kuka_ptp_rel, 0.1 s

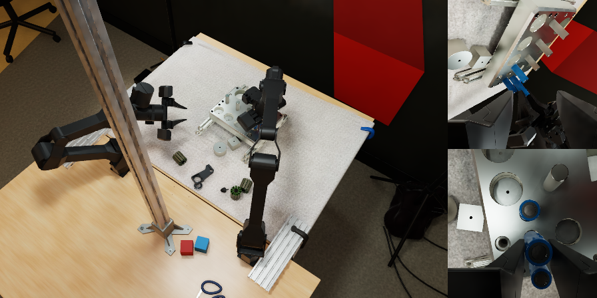R joints 25 121 115 -71 -14 -48, 393 -52 131, 8 30 -95, 96 -26 0, 15. L joints -21 37 29 -21 12 -130, 237 157 173, 73 -50 -47, 67 41 62, 34. Camera -339 -418 1217, 44 30 -85, 57 -82 0

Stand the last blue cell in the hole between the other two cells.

R: GRIP(0.0)
L: GRIP(33.8)
